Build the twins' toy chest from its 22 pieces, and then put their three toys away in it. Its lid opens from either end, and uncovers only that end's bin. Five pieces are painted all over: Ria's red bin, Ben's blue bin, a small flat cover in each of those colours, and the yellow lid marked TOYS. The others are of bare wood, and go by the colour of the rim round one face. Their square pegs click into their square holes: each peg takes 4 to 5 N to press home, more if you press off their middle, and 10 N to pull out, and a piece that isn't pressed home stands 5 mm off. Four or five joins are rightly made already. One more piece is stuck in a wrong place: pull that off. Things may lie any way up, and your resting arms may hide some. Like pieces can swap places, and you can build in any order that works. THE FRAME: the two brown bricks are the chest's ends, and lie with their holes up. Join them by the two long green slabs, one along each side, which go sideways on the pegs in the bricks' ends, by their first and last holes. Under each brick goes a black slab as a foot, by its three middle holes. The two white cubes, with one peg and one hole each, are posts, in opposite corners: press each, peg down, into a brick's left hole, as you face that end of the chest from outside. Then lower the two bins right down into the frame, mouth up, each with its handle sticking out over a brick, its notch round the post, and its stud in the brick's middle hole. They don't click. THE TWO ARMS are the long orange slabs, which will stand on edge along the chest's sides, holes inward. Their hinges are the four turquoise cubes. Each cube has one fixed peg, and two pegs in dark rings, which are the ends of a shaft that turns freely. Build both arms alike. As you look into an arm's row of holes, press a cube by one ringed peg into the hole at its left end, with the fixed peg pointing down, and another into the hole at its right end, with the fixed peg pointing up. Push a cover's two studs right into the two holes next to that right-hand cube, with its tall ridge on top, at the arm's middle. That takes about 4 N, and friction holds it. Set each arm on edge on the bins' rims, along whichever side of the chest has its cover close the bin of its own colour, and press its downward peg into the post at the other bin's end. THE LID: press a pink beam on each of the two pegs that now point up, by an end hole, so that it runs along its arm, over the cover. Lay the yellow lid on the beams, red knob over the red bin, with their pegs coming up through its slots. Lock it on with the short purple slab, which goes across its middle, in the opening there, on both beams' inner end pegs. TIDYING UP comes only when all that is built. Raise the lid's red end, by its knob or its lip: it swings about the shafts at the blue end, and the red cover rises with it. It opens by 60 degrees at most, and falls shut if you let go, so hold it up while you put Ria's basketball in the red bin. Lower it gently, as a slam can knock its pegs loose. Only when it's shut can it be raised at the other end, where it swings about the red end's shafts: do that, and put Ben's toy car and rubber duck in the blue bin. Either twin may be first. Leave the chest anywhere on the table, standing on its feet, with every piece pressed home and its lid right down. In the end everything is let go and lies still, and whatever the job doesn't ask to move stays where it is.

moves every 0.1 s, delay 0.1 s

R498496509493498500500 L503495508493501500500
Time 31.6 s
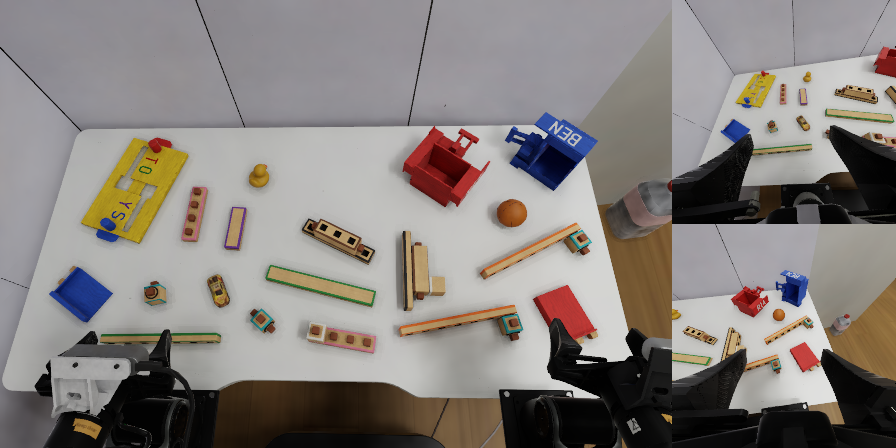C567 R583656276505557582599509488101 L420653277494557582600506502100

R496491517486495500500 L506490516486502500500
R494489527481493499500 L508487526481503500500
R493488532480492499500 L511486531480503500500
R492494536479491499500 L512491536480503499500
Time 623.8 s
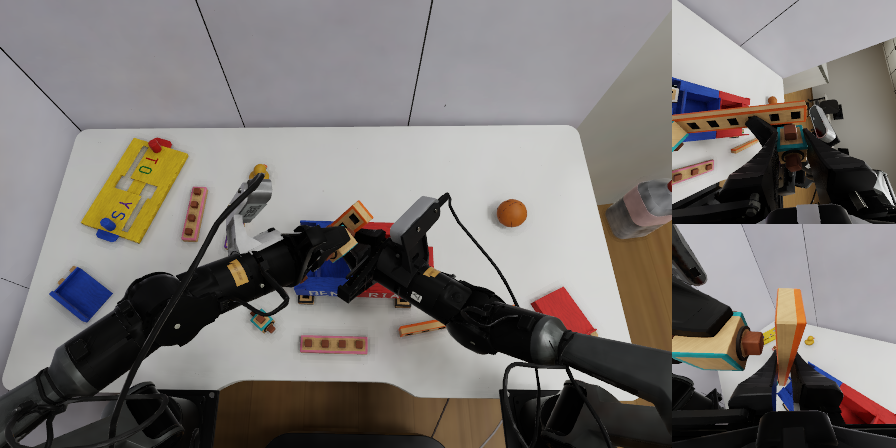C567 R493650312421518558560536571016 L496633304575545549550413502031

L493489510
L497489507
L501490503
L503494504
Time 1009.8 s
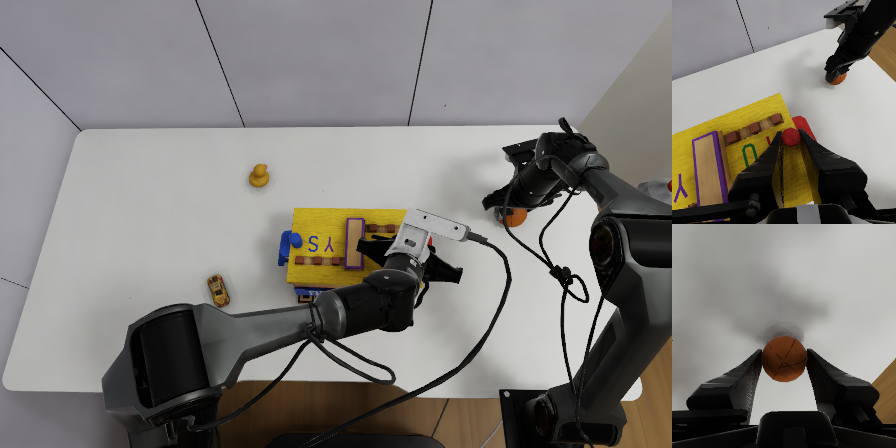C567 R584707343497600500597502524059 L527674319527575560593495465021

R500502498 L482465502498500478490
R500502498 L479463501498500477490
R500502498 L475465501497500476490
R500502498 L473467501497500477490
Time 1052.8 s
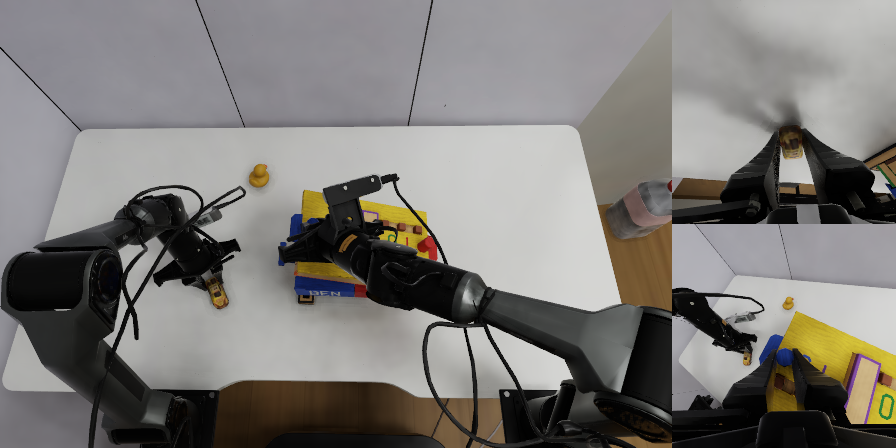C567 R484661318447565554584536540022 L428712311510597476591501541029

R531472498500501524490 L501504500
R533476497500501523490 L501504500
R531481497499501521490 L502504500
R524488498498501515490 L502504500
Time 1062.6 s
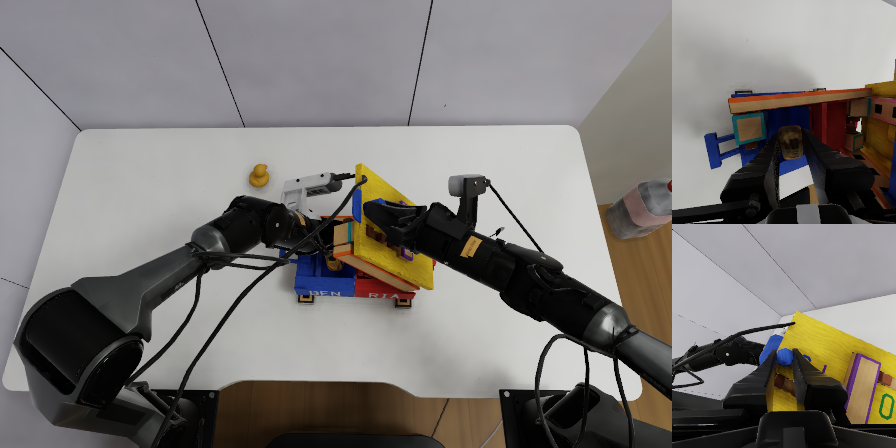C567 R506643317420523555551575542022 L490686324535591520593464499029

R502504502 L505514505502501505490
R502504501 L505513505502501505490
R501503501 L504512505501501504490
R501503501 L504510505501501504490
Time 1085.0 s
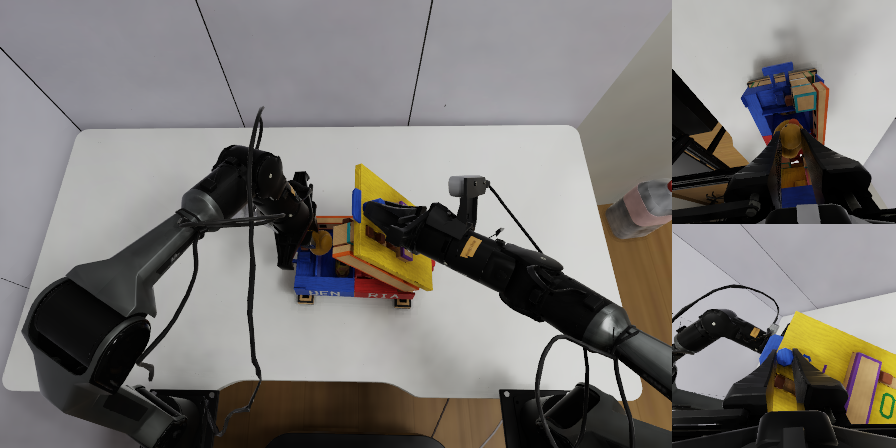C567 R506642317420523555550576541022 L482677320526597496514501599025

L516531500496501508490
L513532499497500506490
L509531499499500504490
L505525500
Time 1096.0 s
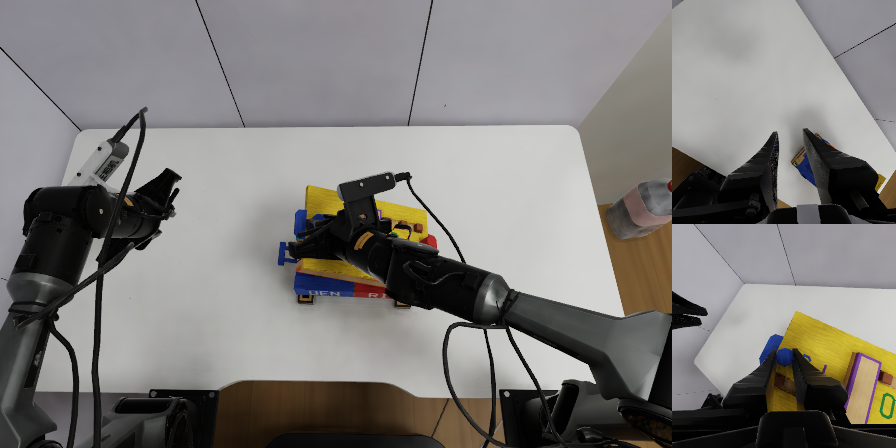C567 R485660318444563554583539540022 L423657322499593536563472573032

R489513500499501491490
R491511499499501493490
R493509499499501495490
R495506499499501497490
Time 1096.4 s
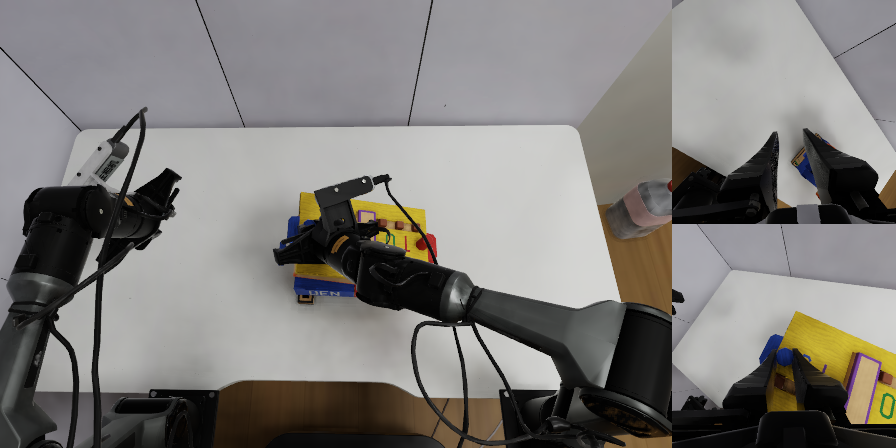C567 R482665318452569554587529540022 L423657322499593536563472573032

R495505499499502497490
R495506499499502497490
R494506499498502496490
R495505499498501497490
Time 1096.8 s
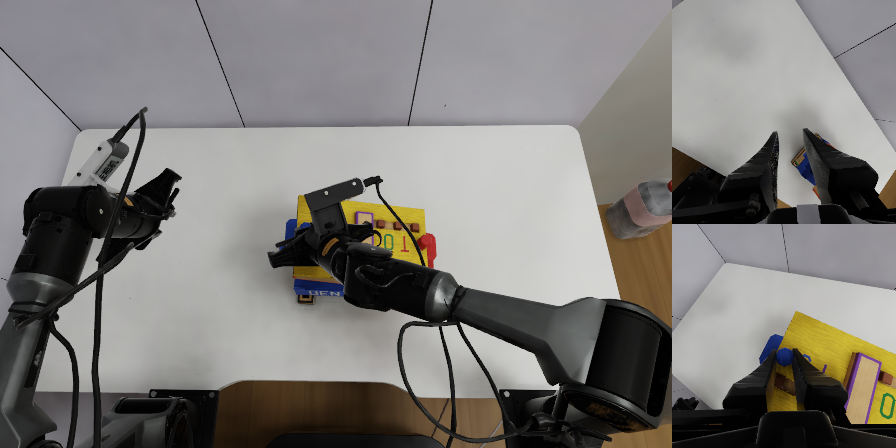C567 R480668318456572554589524540022 L423657322499593536563472573032

R497502499
R498499498
R499498498
R499498499
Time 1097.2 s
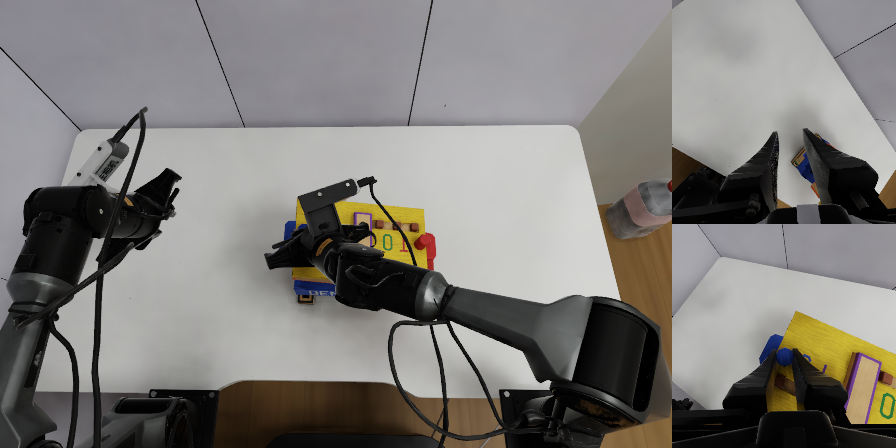C567 R480669318459573554589521540022 L423657322499593536563472573032

R499498499
R499497498
R499497498
R499498499
R499498499
R499497498
R499497498
R499498499
R499498499
R499497498
R499497498
R499497499
R499498499
R499497499
R499497498
R499497499
R499497499
R499497499
R499497499
R499497499
R499497499
R498500499500501500490
R496503499500501498490
R496505500
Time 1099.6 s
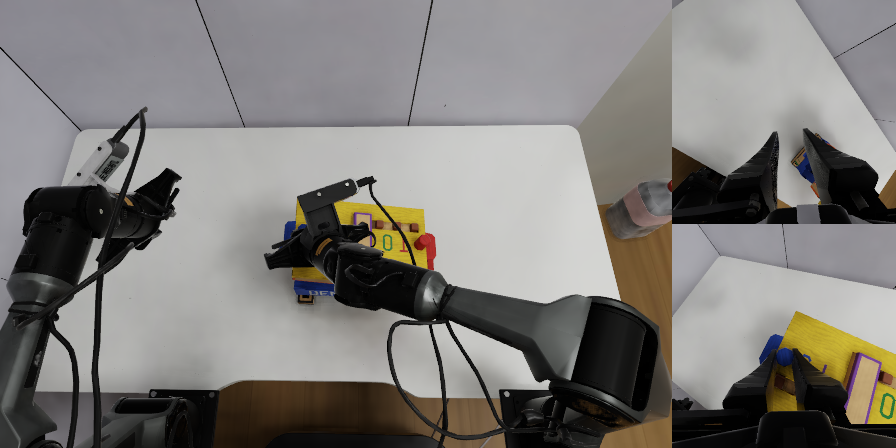C567 R480669318459574554589521540022 L423657322499593536563472573032

R496506500500501496490
R496505501500501496490
R496504501500500496490
R497504501500500496490
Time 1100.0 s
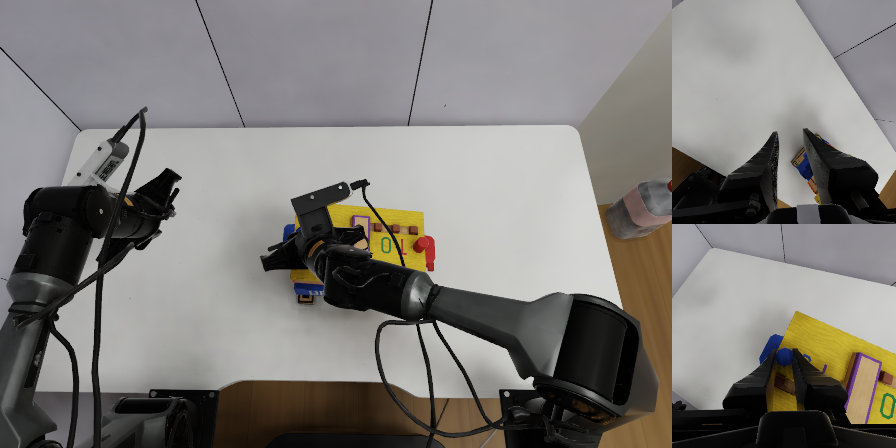C567 R479672318464576553591517538022 L423657322499593536563472573032

R496504501501500496490
R496503501501500497490
R497504501501500496490
R497504501500500496490
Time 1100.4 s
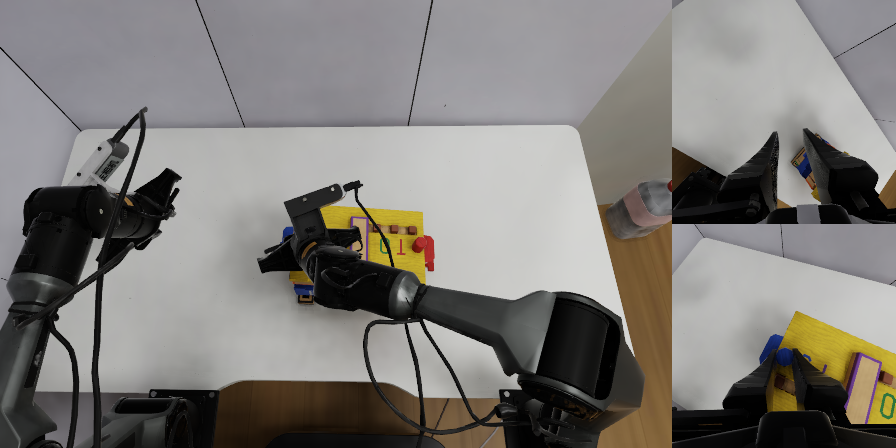C567 R478675318467578553592512538022 L423657322499593536563472573032

R497504501500500496490
R497504502501500496490
R497503502501500496490
R497502502501500497490
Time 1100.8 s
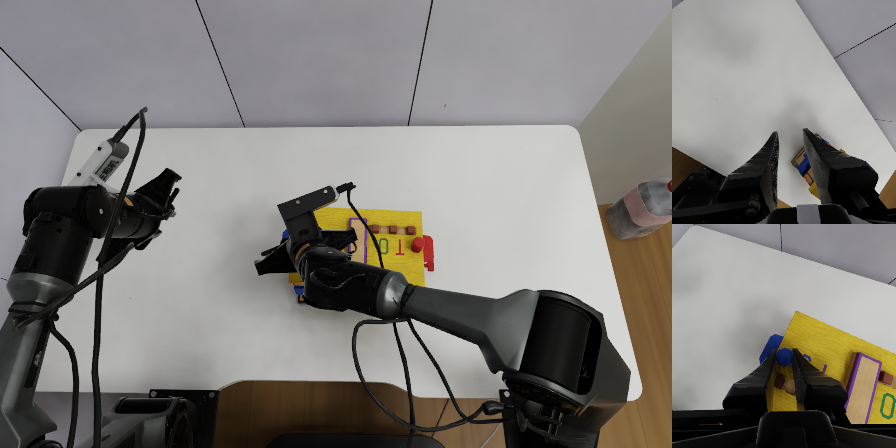C567 R477678318472580553592508538022 L423657322499593536563472573032

R497502502501500497490
R497502503501500497490
R497502502501499497490
R497501502501499498490
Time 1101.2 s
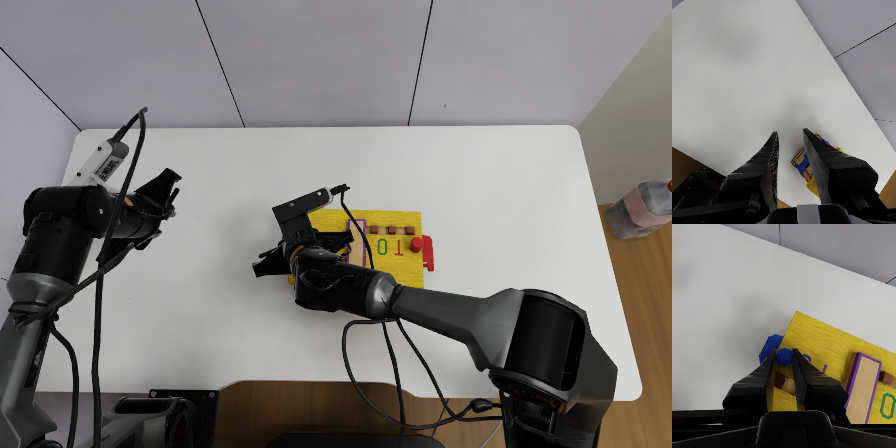C567 R477680318476581553593503538022 L423657322499593536563472573032

R498499501
R498499502
R498499502
R498499501
R498499501
R498499502
R498499502
R498499502
R498499501
R498499501
R498499501
R498499502
R499499502
R499499502
R498499501
R498499501
R498499501
R499499502
R499499502
R499499502
R499499501
R499499501
R499499501
R499499501
R499499501
R499499501501499500524
R499499501500500500524
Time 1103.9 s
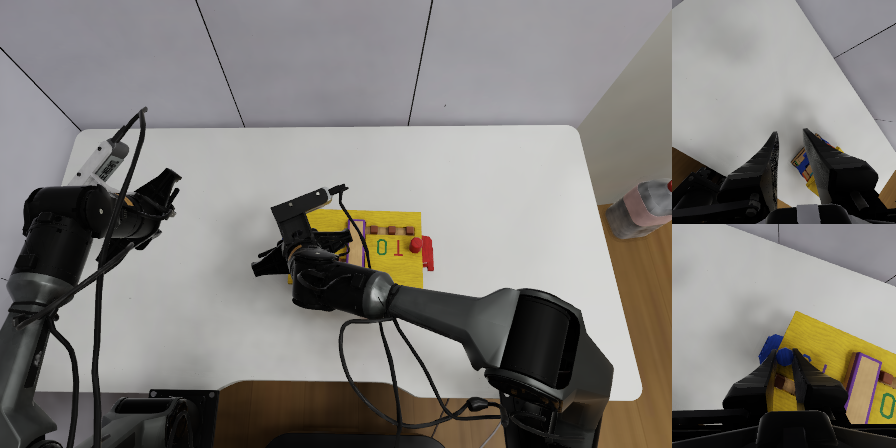C567 R477680319477582553593503537023 L423657322499593536563472573032

R499499501500500500519
R497495501
R496493501
R496493501
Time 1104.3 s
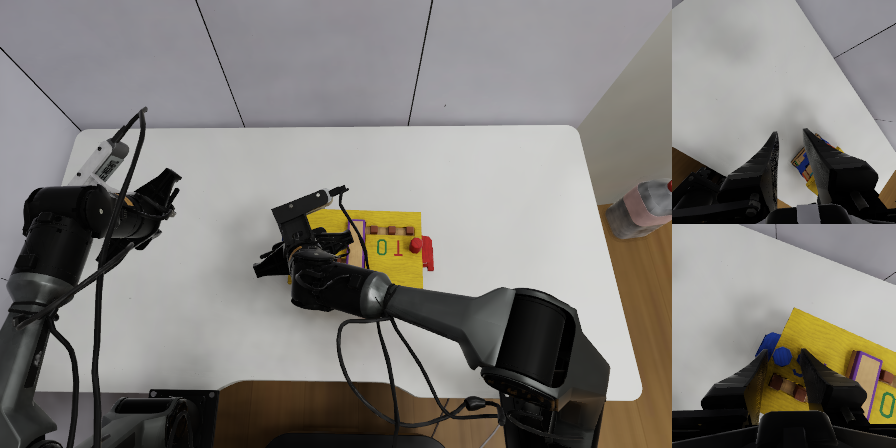C567 R478682319479583552593501536044 L423657322499593536563472573032

R496493501
R499481493 L505500498500506501540
R503469485 L509500495500511503540
R517465489500499501540 L513499493501515504540
R527466494499499500540 L515499492500517505534
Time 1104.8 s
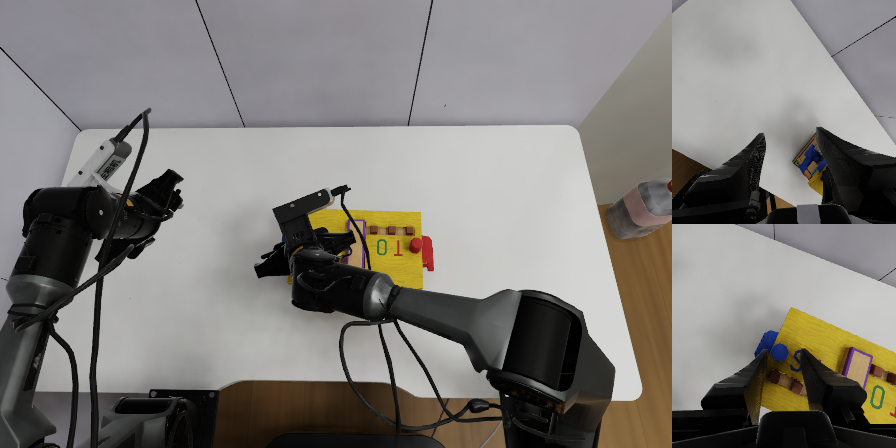C567 R479678317480583553593500536051 L424656322500593537567473569073

R533472500498499499540 L515501491500517505521
R538479503497500498523 L514502490499517505507
R540482504496500498510 L514503488499517505500
R540483504496500499500 L514502488499517505500
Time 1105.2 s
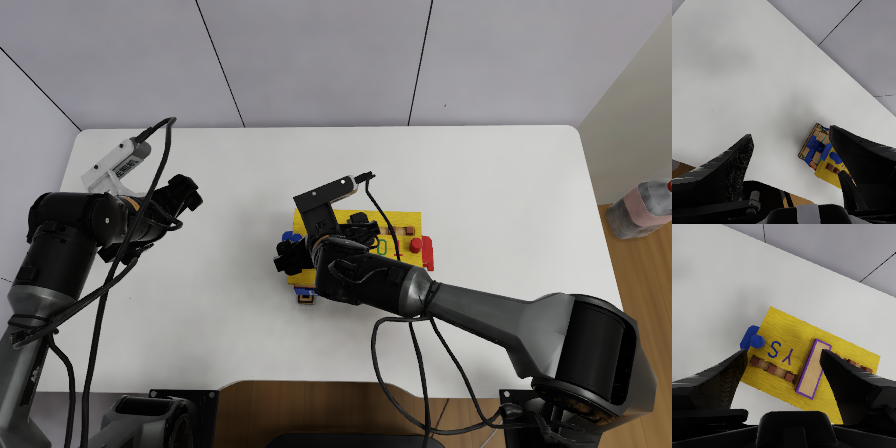C567 R490670317482584551593498536099 L428654321502592540579474555099

R540484502496499499500 L514503487499517505500
R541484500497499499500 L513503487499517505500
R540485499497499499500 L513503487499517505500
R540486497497499500500 L513503487499517506500
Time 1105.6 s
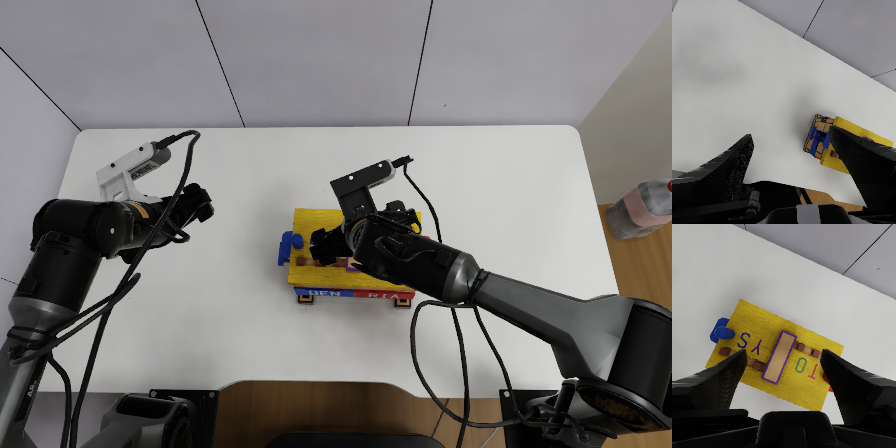C567 R505666319487588546594496534100 L433653320505591542589477539099

R541487495497498501500 L513503486499517506500
R540488493497498501500 L512504486499517505500
R539489490497498501500 L511505485499517505500
R539489488496497501500 L511505485499517506500
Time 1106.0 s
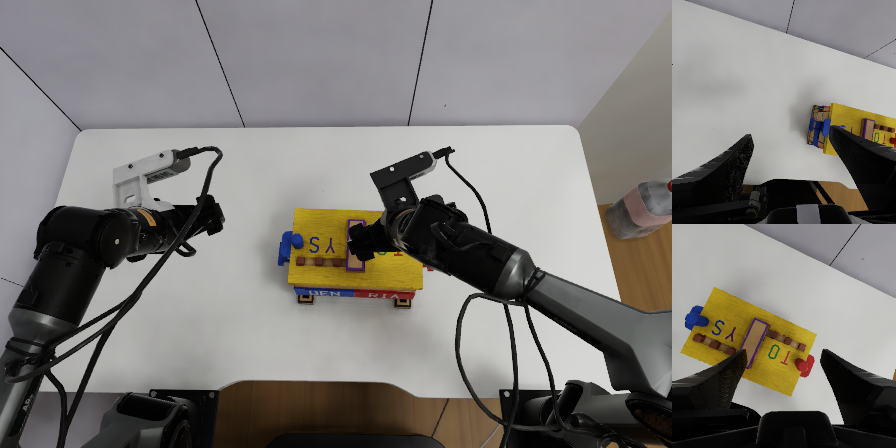C567 R519663318489590542594496535100 L437651317508590543596481522099

R539490486497497501500 L512505485499516506500
R538492483497497502500 L511506484499516506500
R537493481497497503500 L510508484499517506500
R535494480497496503500 L508508484499517506500
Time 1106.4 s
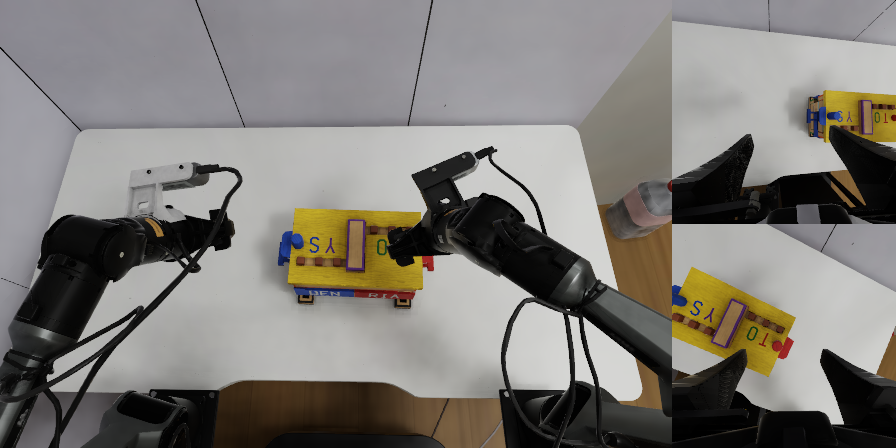C567 R533661314489592537593497536100 L442651314511590543599485505099

R533495477498496503500 L508509483498517507500
R532496474499495504500 L508510482498517507500
R530497473499495504500 L508511482498516506500
R519497482500496503500 L504509486498511505500
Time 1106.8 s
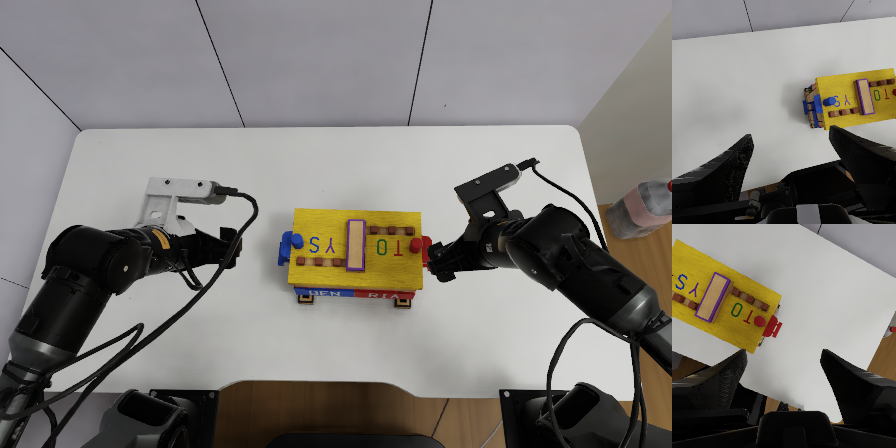C567 R546660307486593533592500539100 L445652310514590542599491487099

R513498483501496504500 L503510486498511505500
R511499484501497504500 L503511486498511505500
R512499483501497504500 L503512485497512505500
R509498485501497504500 L503512486497511505500
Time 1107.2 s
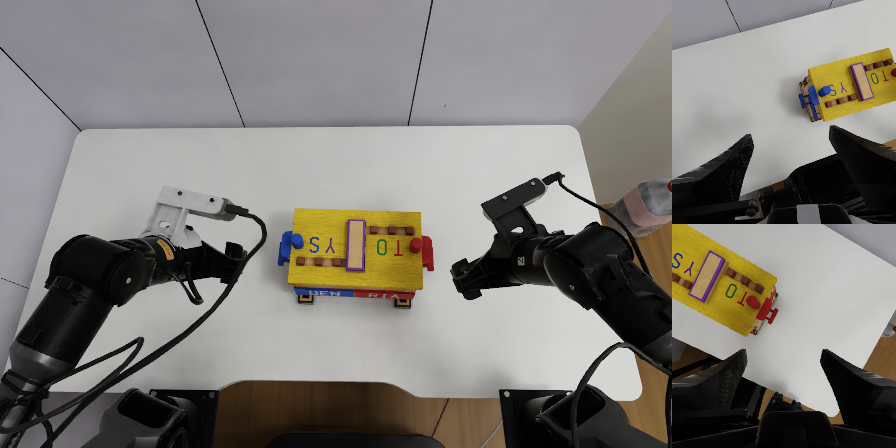C567 R552661301483594531591502542100 L447653307515590540597495475099

R507498488502497503500 L502511488497509504500
R503498493502498503500 L501511488497508504500
R500498497502499502500 L501511487497508504500
R498497499502499502500 L501512487497508504500
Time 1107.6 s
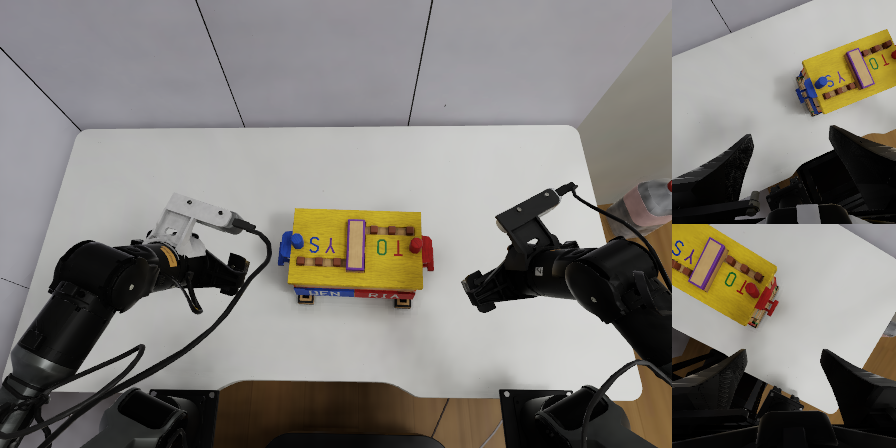C567 R555661298481594530590504544100 L448654305516591539594498467099

R497497500502499502500 L501512487497508504500
R497497500502500502500 L500512487496508504500
R497497500503500502500 L500511488497507504500
R497497500503500502500 L500509490497504503500
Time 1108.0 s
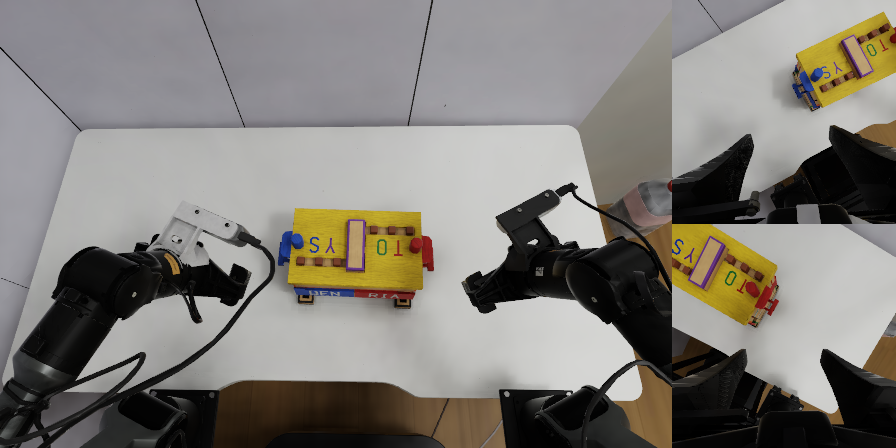C567 R555661298481594529590504544100 L449656303516591537592500460099

R498497501502500502500 L500508492497502502500
R497496501502500502500 L499507494497501502500
R497496501503500502500 L498506495497501502500
R497496501503500502500 L498506495497501502500
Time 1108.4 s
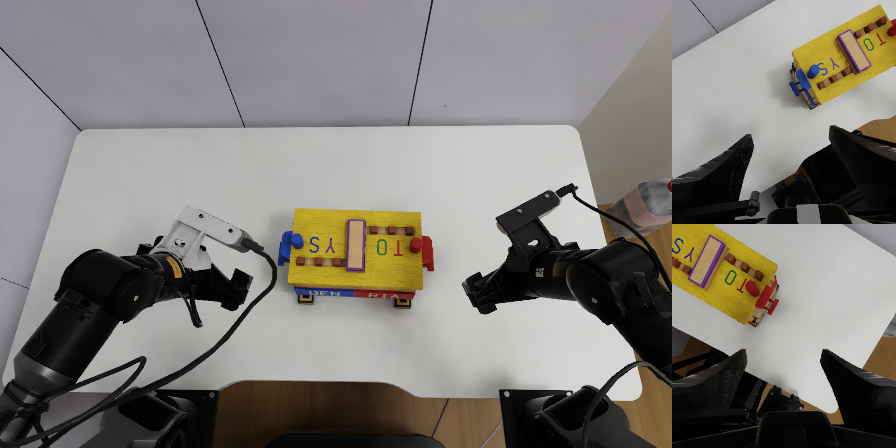C567 R555661297481594529590504544100 L449657302517592536590500457099

R497496501503500502500 L498507495497501502500
R497496501503500502500 L498506495497501502500
R497496501503500502500 L498506495497500502500
R497496502503500502500 L498506495497500502500
R498496502503500502500 L498506495497501502500
R498497502502500502500 L498506495497501502500
R498497502 L498506495498501502500
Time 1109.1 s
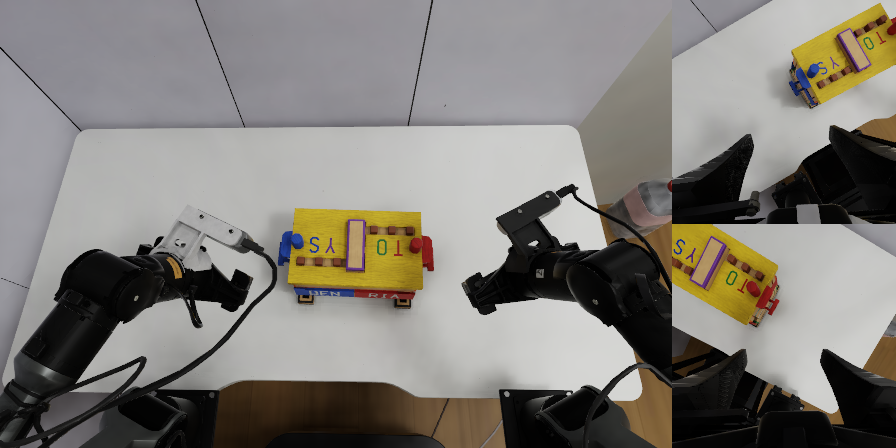C567 R555661297481594530590504544100 L449657302516592536590501457099

R497497502 L498506496
R498497502 L498506496
R498497502 L498506496
R498497502 L498506496
R498497502 L498506496
R498497502 L498506496
R498498502 L498505496
R498498502 L499503497
R499499502 L499502498
R499499502 L500501498
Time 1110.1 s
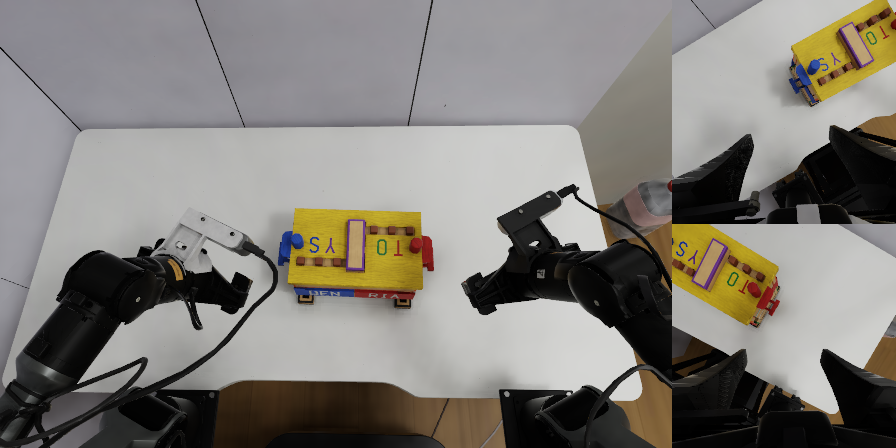C567 R555661297480593530590505544100 L449658301516592535590501457099

R499499502 L500501499
R499499502 L499501499
R499499502 L499501499
R499499502 L499501499
R499499502 L499501499
R499499502 L499501499
R499499502 L499501499
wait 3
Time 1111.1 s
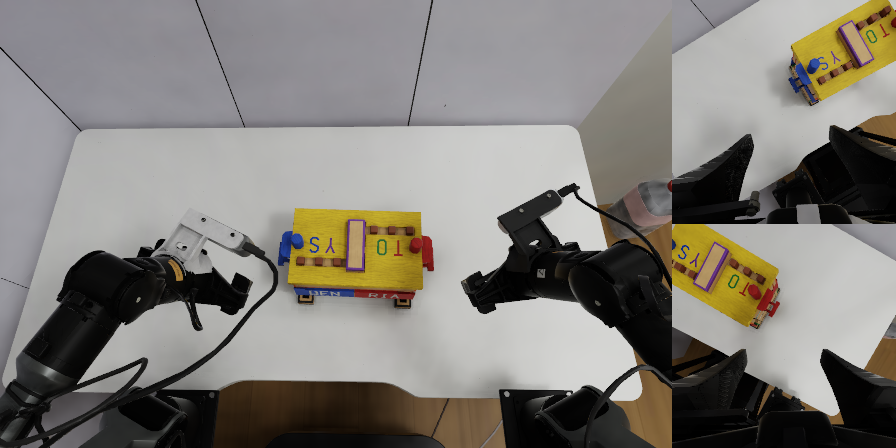C567 R555660298480593531590505544100 L449658301516593534590501456099

hold
hold
hold
hold
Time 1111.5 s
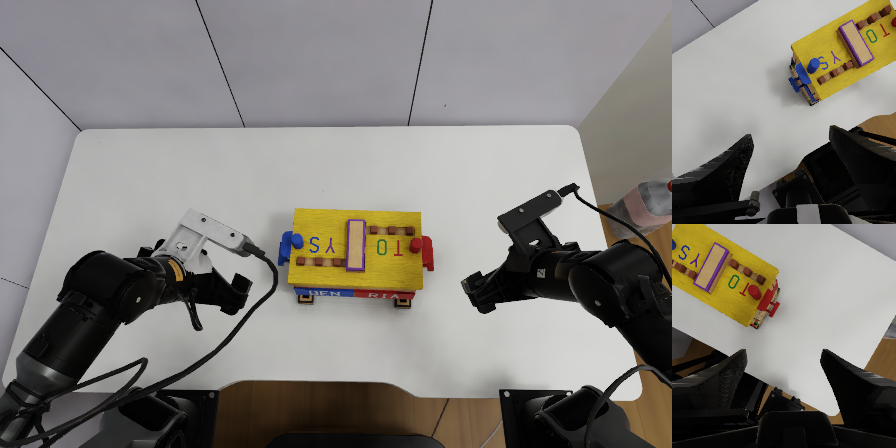C567 R555660298480593531590505544100 L449658301515593534590501456099

done
